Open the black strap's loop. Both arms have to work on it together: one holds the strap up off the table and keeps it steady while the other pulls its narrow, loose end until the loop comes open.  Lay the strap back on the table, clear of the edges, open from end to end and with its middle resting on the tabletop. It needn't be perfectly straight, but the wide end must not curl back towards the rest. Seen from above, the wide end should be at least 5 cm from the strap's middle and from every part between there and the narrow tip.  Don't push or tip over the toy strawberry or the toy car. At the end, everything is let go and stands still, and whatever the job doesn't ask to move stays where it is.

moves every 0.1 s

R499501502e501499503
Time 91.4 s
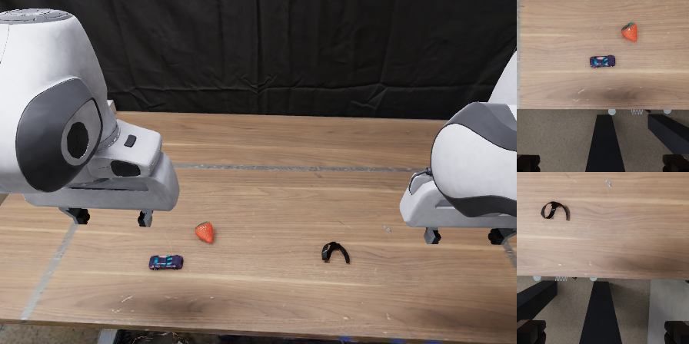C543 R575607330501600495600499498078e570516219 L449603335500600498600500495079e446517221

R495505509500499501500e503495513
R488512520500498503500e506490529
R481522532500496505500e509484549
R473534544499495507500e510480571
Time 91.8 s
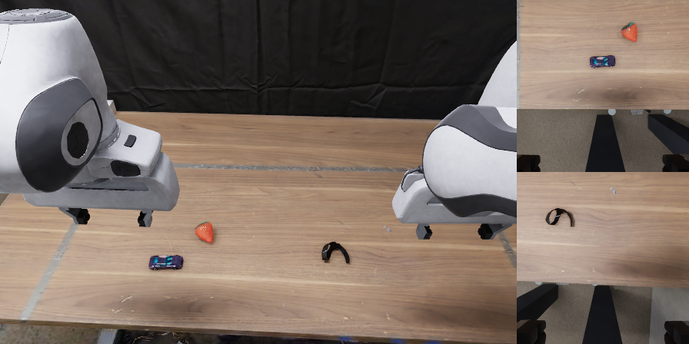C543 R572609334499600498600501500078e571515224 L449603335500600498600500495078e446517221

R468546552498495507500e507480591
R466557558497495506500e502484607
R465568560497495505500e494492617
R466578558497495503500e486502622
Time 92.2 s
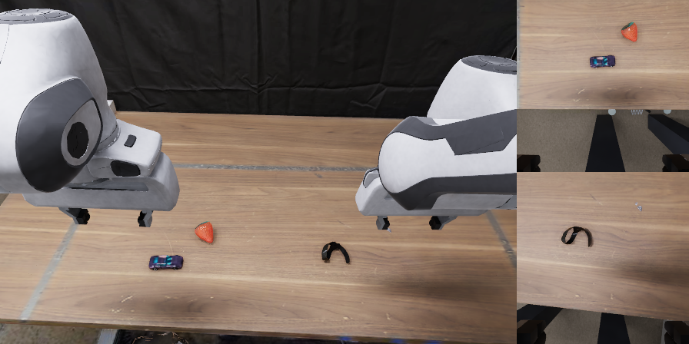C543 R562622348494600499600506505078e572511247 L449603335500600498600500495078e446517221

R469585554498495501500e477513621
R473589549498495499500e470523615
R477589542499496498500e466532605
R481584535500496496500e463537591
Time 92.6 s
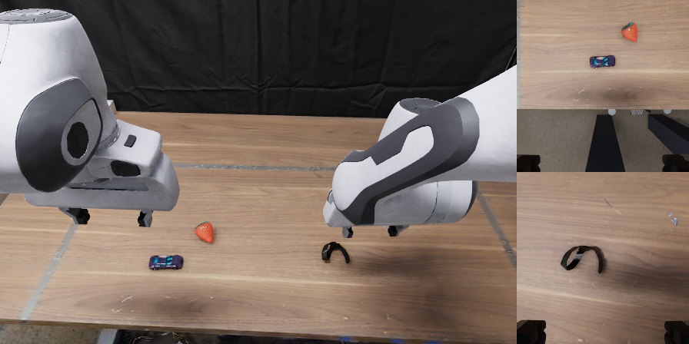C543 R554645360495600499600505508078e567515275 L449603335500600498600500495078e446517221

R486575528500496495500e463538575
R491561522501496495500e468534558
R496544517501497496500e476527540
R499526513501498498500e485518524
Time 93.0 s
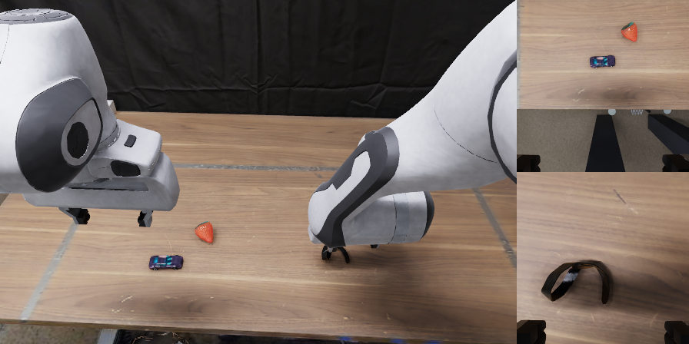C543 R551662364499600499599501511078e559523291 L449603335500600498600500495078e446517221

R501514510
R501506507
R501504505
R500504503
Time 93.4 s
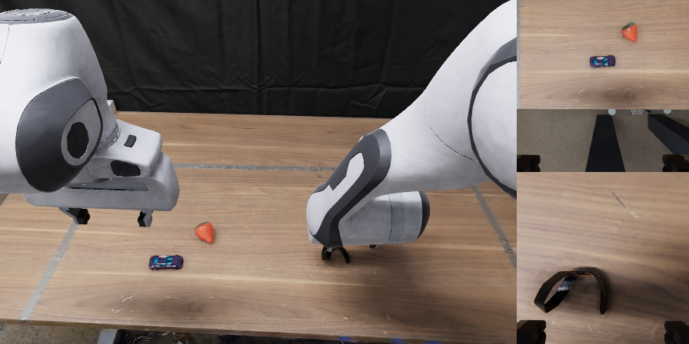C543 R551663366500600500599500511078e558524293 L449603335500600498600500495078e446517221

R500505502
R500505502
R500505502
R500503502
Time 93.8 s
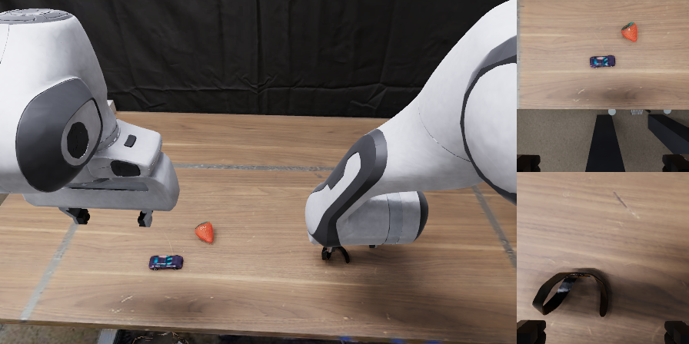C543 R551664366499600500599501512078e558525294 L449603335500600498600500495078e446517221

R500502501
hold
hold
hold
hold
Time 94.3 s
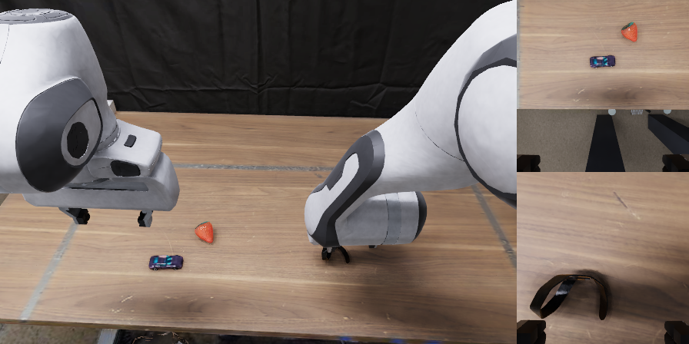C543 R551665367500600500599500512078e557525295 L449603335500600498600500495078e446517221

R498504502500500500460
R497510504500501500460
R497517503500501500464
R497522502499501500486
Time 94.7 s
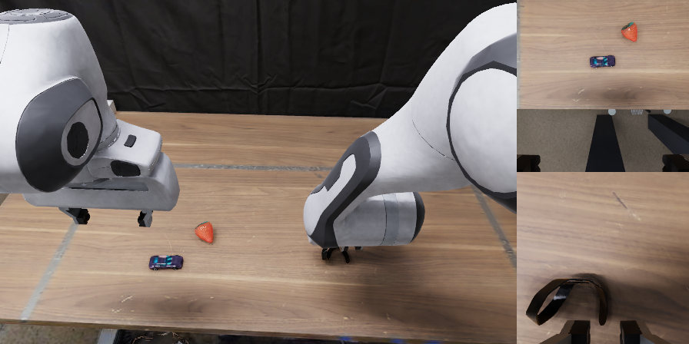C543 R551667367500600500599500511022e556527296 L449603335500600498600500495078e446517221

R497524501499500500506
R497522501
R497518502
R498514502
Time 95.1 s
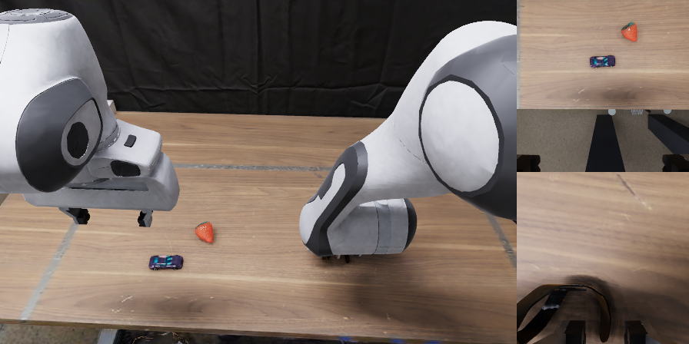C543 R551673367501600499599499511025e554530300 L449603335500600498600500495078e446517221

R498512502
R499511502
R499511502
R499509501
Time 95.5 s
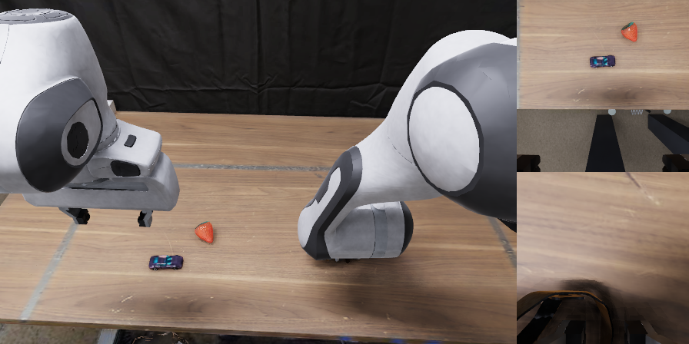C543 R551675367501600499599499512025e554532302 L449603335500600498600500495078e446517221

R499506501
R499504501
R498502501
R498501501
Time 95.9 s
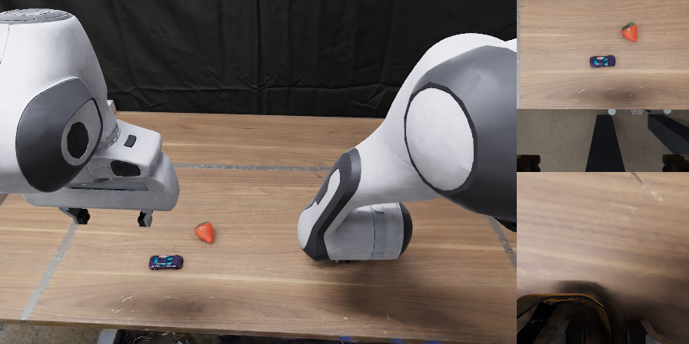C543 R551677367501600499599499512025e554533303 L449603335500600498600500495078e446517221

R498501501
R498501501
R498501501
R498500501
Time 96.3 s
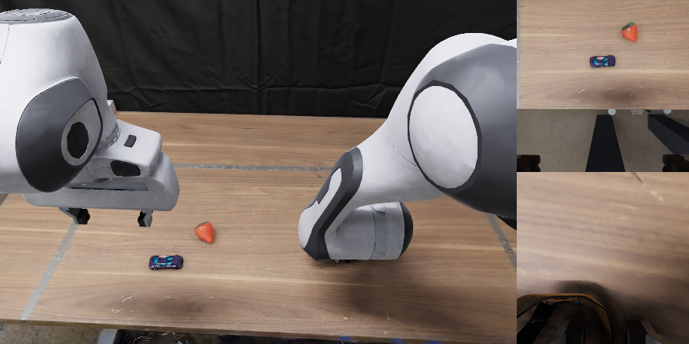C543 R551677367500600499599500511025e554533303 L449603335500600498600500495078e446517221

R498500501
R498500501
R498500501
R498500501
R498500501
R498500501500500500475
R498500501500500500475
R499501501500501500490
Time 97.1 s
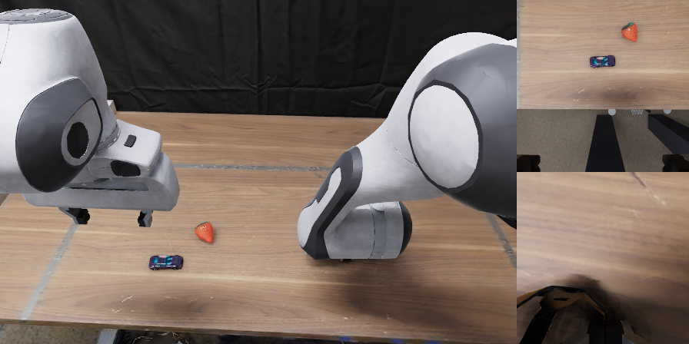C543 R550676368500600499599500512001e555533304 L449603335500600498600500495078e446517221

hold
hold
hold
R501489499 L511506509500500495492
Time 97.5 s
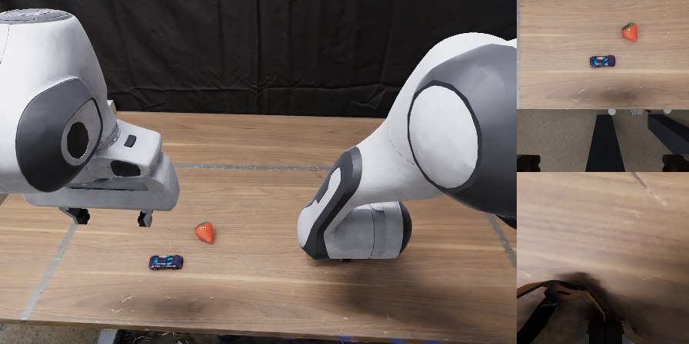C543 R550676368500600499599500512001e555533303 L449603335500600498600500495075e446517221

R501478499 L521513518500500489492
R501476499 L522514518500500489500
R501469498502497505499 L527518523499500487496
R500466495504492511499 L530520527499500484495
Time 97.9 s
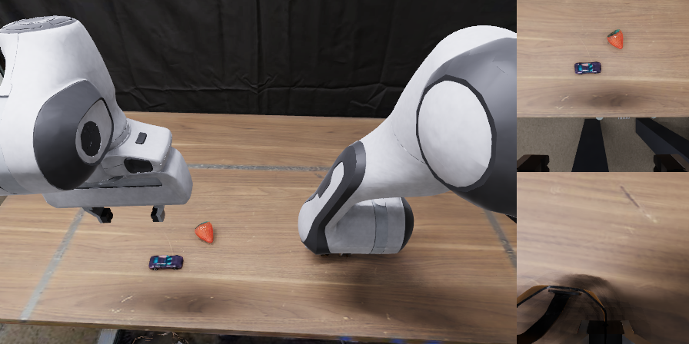C543 R550673370497600502599502512001e556531302 L455606339510600500599490497063e444515227

R501470492503492511499 L525517523499501486500
R504468491505490513499 L527519525498501486496
R504466491507488514499 L530520528499501485494
R502472491506489511499 L525517524499501487500
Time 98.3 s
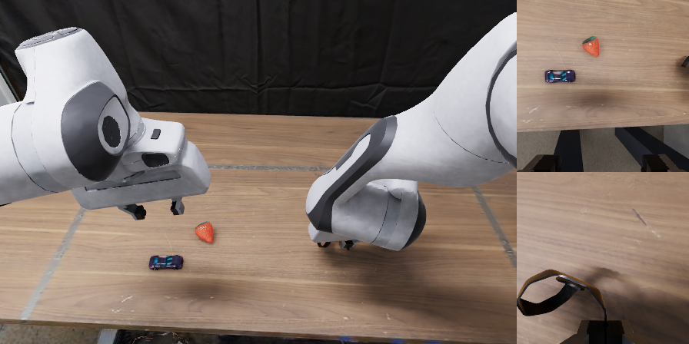C543 R549667370485599505597514519001e565527299 L463610345522598500598478497051e443512235

R502470492507488512499 L527519526499501486496
R501469492508487513499 L530521527499501485494
R500474491506489511499 L525517523499501487500
R500473492506488511499 L527520525499501487496
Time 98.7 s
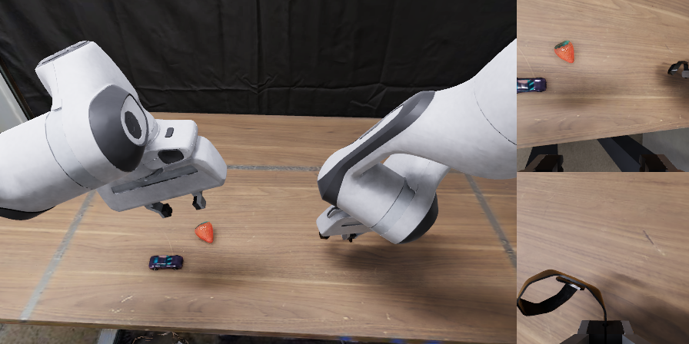C543 R549659371470595512592526530001e573524295 L472615351537593499593463498046e443510248

R498471492506486513499 L529521528500501485493
R496475492505488511499 L524518524500501488500
R494474497506487513499 L526521526500501488500
R491474501507486515499 L529523528500500486494
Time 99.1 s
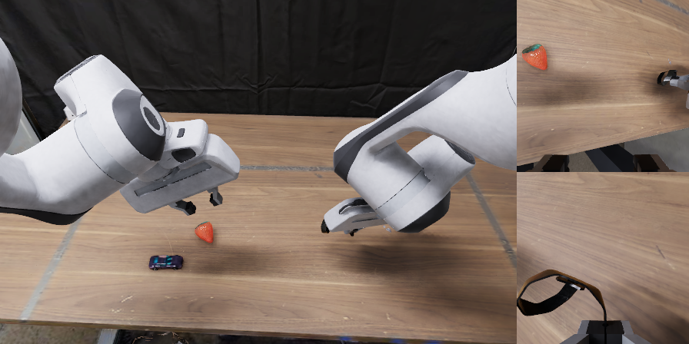C543 R549654371459590514586533539001e576522292 L479619356547588498588453498041e444510257

R491478501505488513499 L524519524501500488494
R489482506506488514499 L526522526501500488491
R486485510507486515499 L529523528501500487500
R486488508506488513499 L524519524501501489500
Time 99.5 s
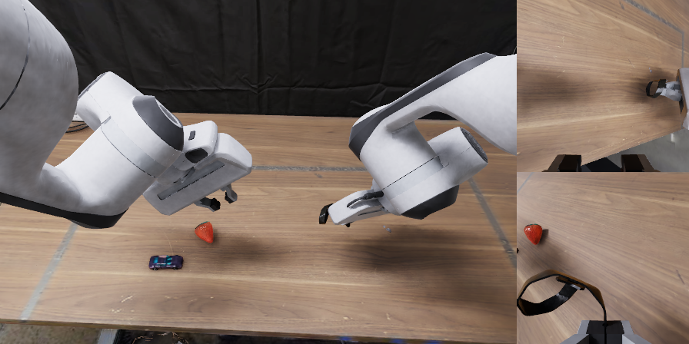C543 R546649373446583514577541550001e578521290 L487623362559581499581441499025e448511267

R485492512507488514499 L527521525500501487500
R482496514507487516499 L531522526500501485500
R485499511506489514499 L526518522500501487500
R484501514506488516499 L529521524500501487500
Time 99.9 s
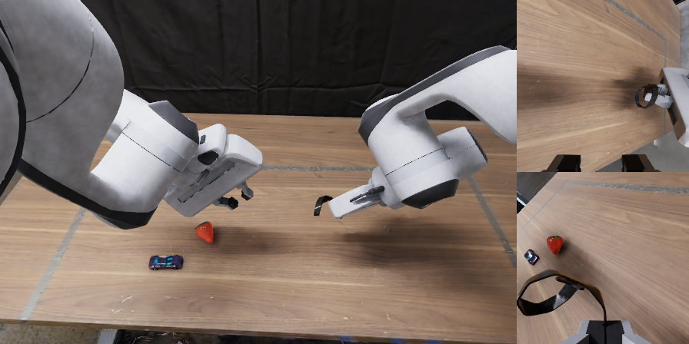C543 R542647377434574514564546561001e582524293 L495628368569572500572431500026e453514279

R483501516507487517499 L533522526500501485500
R485500513506489515499 L528519522500501487500
R484501514507489515499 L529521522500502487500
R484501513507489515499 L528520522501501487500
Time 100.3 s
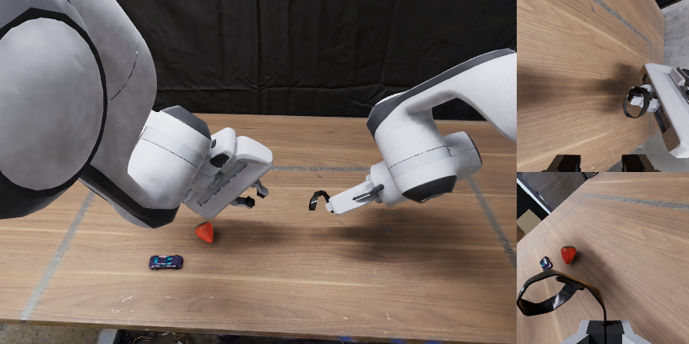C543 R538648382424564511552550569001e587528298 L503633374578563500563422500026e456518288

R484500512507489515499 L527518522501501487500
R488500509505491511499 L519515517501501490500
R489500507504492510499 L516514515501501491500
R490499505504492509499 L514511513501500492500
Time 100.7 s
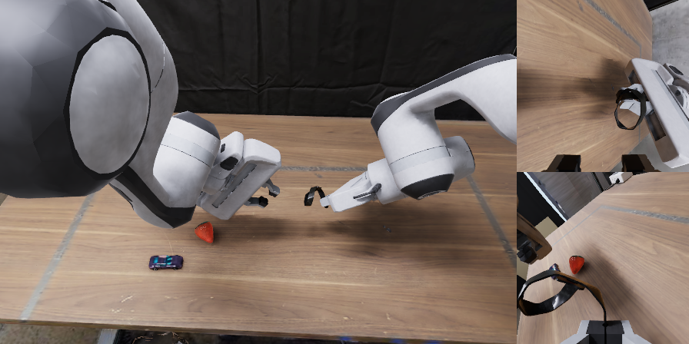C543 R536648386417555509543551575001e591533303 L509636378583556500556417500026e459522295

R490499503504492508499 L514510512501500492500
R491499502503493507499 L513509511501500492500
R492499501503493507499 L512509510500501493500
R493499500503493506499 L510508509500501494500
